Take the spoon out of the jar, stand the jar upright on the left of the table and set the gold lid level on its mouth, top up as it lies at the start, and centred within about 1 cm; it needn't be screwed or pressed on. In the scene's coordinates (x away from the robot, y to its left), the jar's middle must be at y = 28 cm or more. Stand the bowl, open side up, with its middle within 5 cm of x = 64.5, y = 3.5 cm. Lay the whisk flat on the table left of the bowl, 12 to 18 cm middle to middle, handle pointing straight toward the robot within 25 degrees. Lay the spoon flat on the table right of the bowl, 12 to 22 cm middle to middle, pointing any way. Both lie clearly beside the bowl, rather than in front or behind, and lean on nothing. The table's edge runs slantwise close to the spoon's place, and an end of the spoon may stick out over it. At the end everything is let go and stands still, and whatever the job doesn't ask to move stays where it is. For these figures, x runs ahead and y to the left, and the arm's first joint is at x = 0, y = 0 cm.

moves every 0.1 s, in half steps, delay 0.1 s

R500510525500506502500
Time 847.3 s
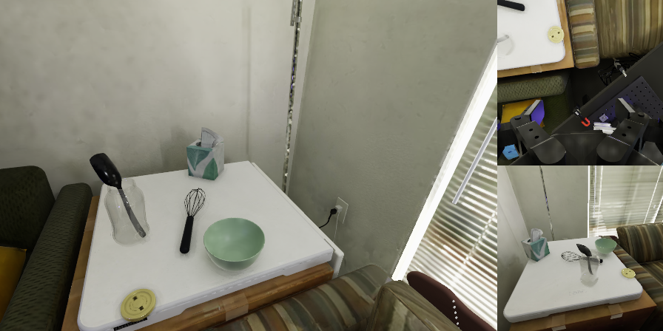C528 R428523298497600500529500404085

R500520549501512504500
R499540595499522510500
R497556631500530515500
R495568664499538518500
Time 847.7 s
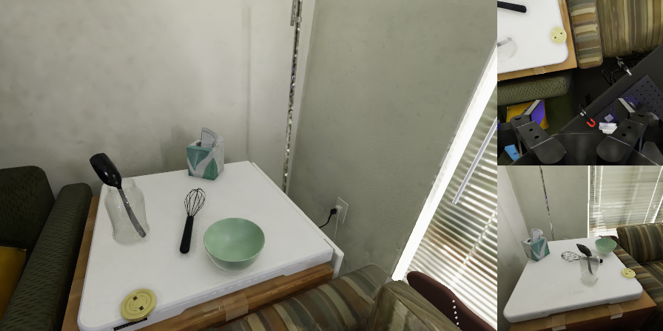C528 R428526303496600500524501403085

R494578684501542521500
R495584697501546521500
R494586703501548521500
R493588705501548521500
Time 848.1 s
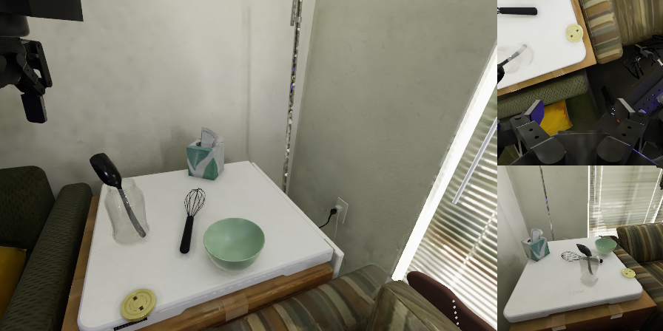C528 R428534324488599502507503400085

R493588705500548523500
R493590705500548523500
R493592705500548523500
R493600696499546520500
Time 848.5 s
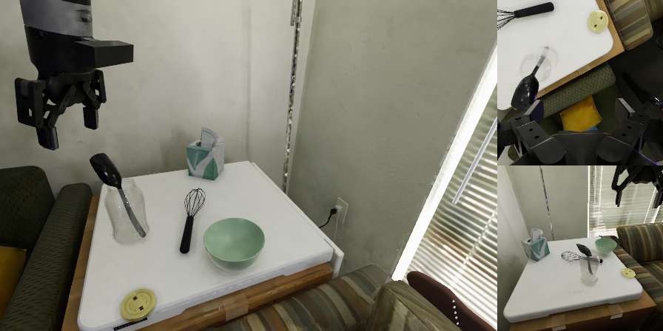C528 R428544349480598505487503401085

R493606688499544520500
R494604651500534516500
R495602618499526512500
R495584575500518508500
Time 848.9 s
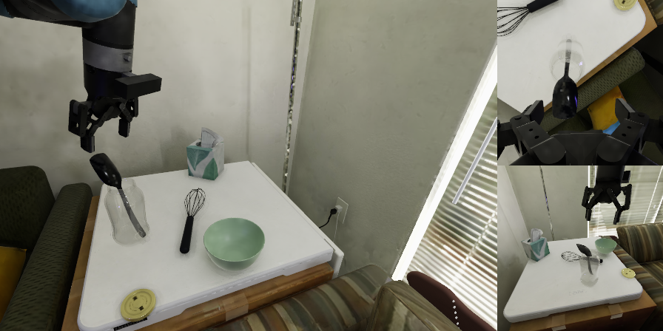C528 R428556371474596510469501405085

R495566544500510506500
R496544524499506504500
R495528511
R495516505
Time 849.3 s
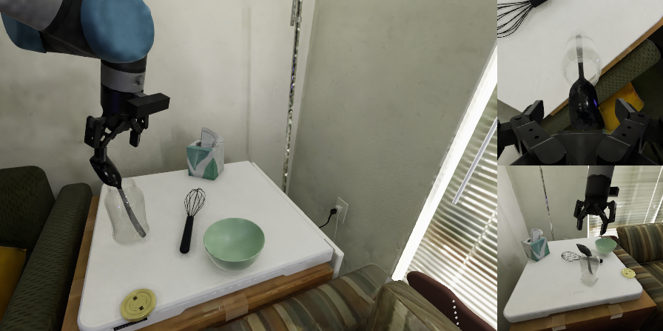C528 R428564378472595511464500407085

R495510503
R496506501
R498504501
R498504501
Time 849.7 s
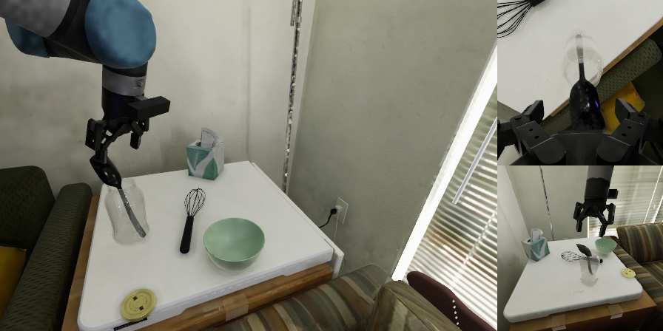C528 R427565378471595511463500407085

hold
hold
hold
hold
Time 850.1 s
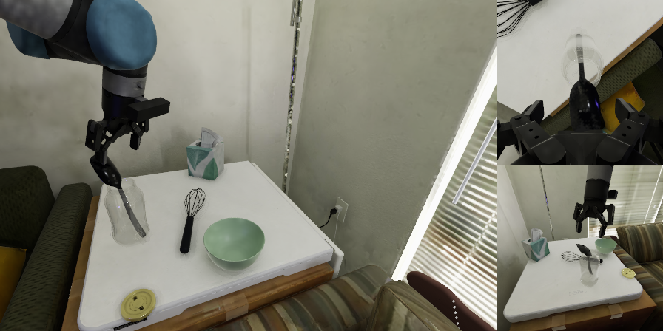C528 R427566379471595511463499407085

hold
R497526495500496500500
R493552494500492500500
R490580491500488500500
R488600491500488500500
R490596491500490500500
R492586492500492500500
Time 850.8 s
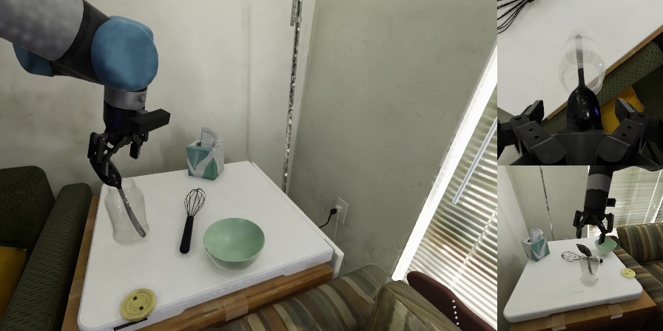C528 R426573378471595510467500406085

R496566493
R498552493
R497538495
R499528496
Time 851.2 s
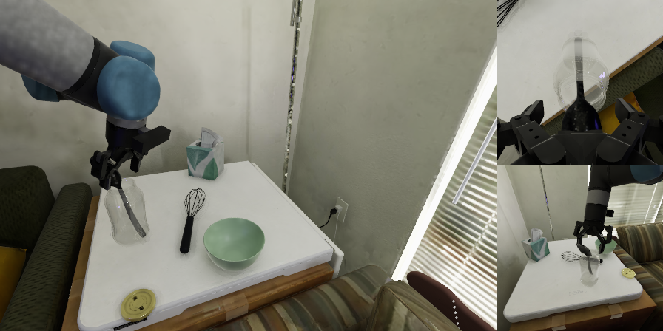C528 R426582378470595510469500405085

R499520496500500500483
R499512496500500500483
R499508496500500500483
R499506496
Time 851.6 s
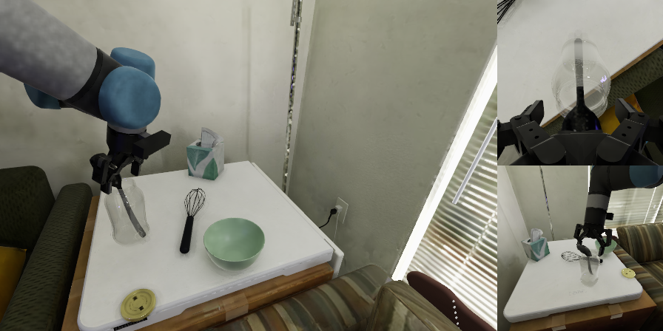C528 R425584378470595510469500405081

R499502496498500500460
R499500496498500500460
R500498498498500500460
R500498498500500500460
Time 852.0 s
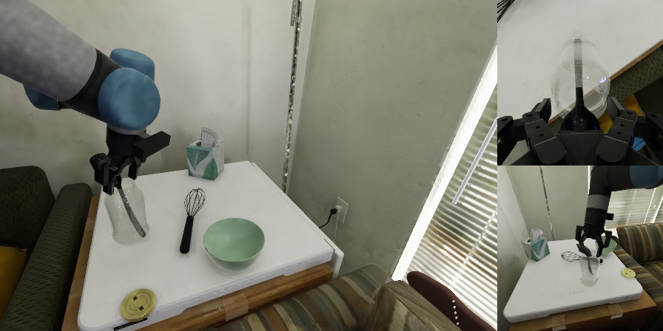C528 R425585377471595510469500405064

R500484500500500500460
R500464498500500500460
R500454500500500500460
R502446500500500500460
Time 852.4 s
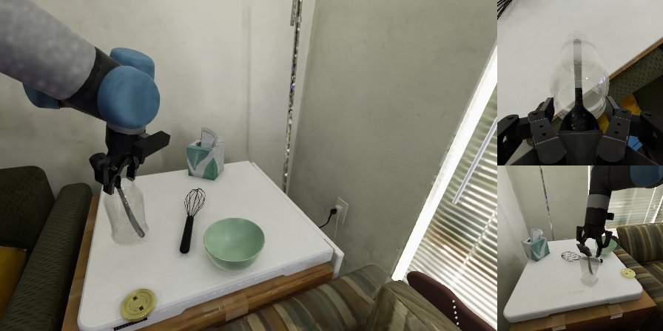C528 R425584377470595509469499405059

R503450503
R503456503
R503468503
R503476503
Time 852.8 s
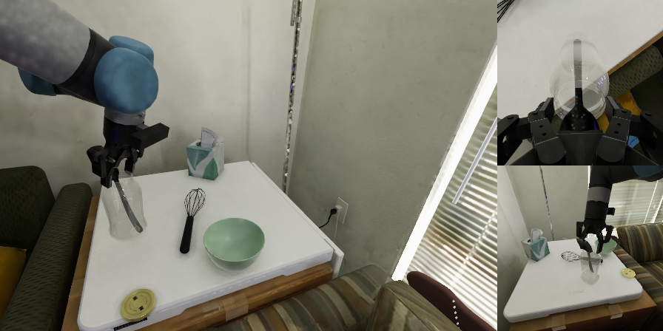C528 R425579377470595508469499405059

R503482503
R505484503
R505486505
R505488505
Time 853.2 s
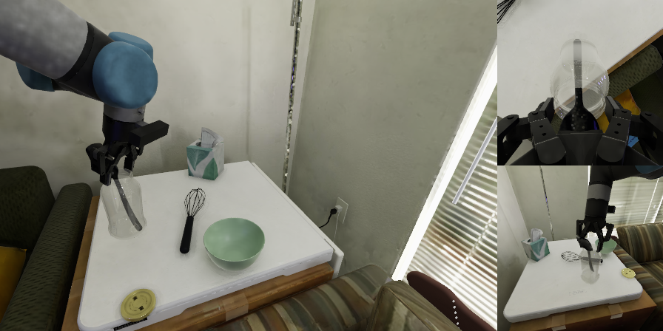C528 R425578377470595508469499405059

R503492503
R501496502
hold
hold
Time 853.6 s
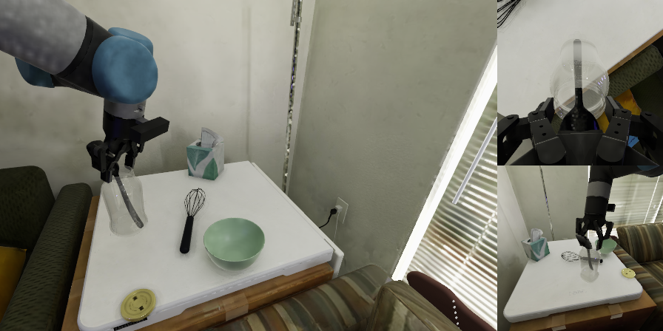C528 R425576377470595509469499405059

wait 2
R487504519500510500490
R475504541500522500490
R451506578500540500490
R432506611500554500490
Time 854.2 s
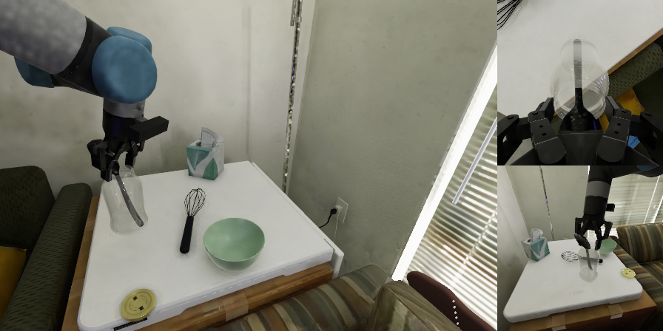C528 R425576379471595510466500406059

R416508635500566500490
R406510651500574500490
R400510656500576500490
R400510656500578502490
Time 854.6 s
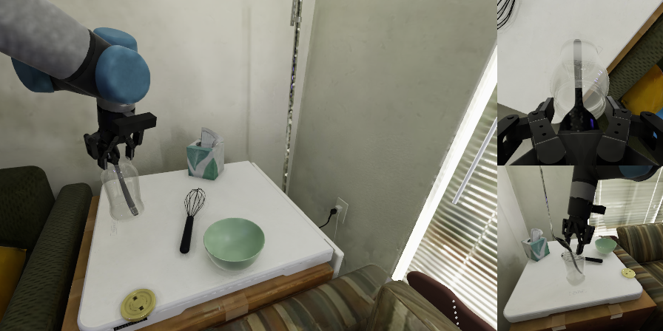C528 R416576394475595517443500418059

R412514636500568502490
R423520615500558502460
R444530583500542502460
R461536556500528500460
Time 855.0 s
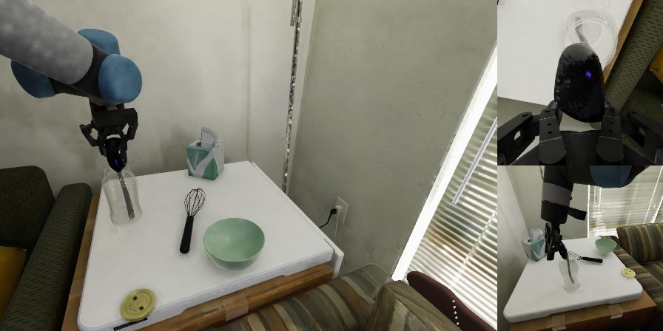C528 R406577411481595524422500438037

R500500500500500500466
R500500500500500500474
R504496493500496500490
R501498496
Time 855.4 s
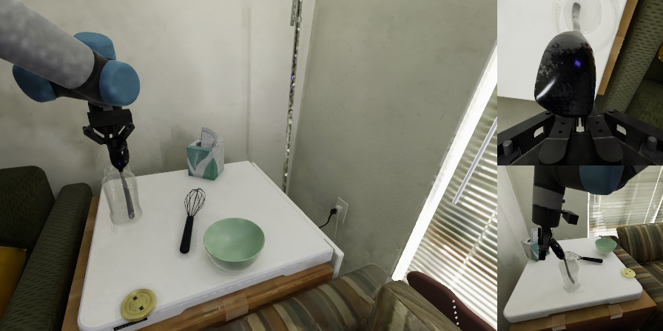C528 R404578415483595526418501443002

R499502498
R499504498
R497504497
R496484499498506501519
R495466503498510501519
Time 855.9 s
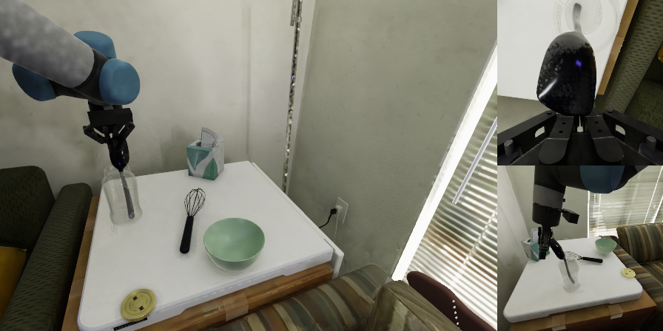C528 R404578415483595526418501443001

R495444505498514501540
R494430509500518500540
R494418509500522500540
R496412507500524500540
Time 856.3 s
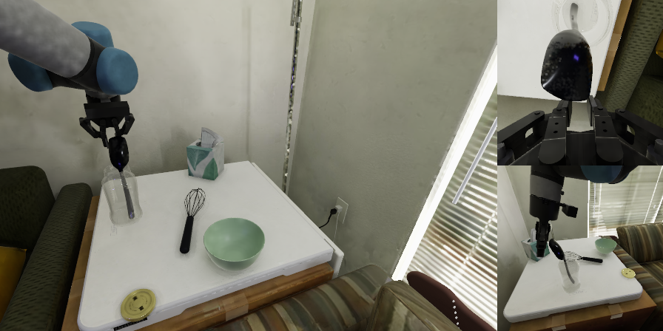C528 R404572415483595526415500447024

R508424484500534500540
R521438460500542500540
R539472429500550500540
R552502402498554500532
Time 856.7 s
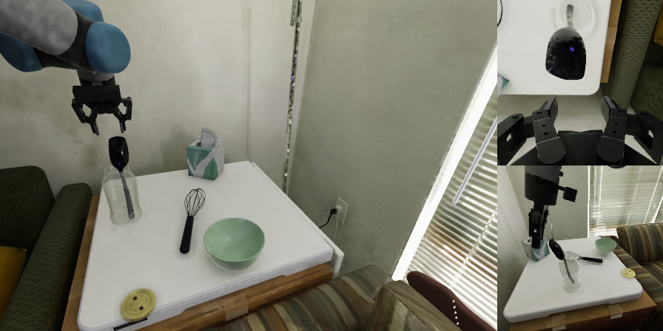C528 R404563414487595528409500459058

R555522396498552500522
R555532398498548500512
R544528418500536500500
R533524436500528500500
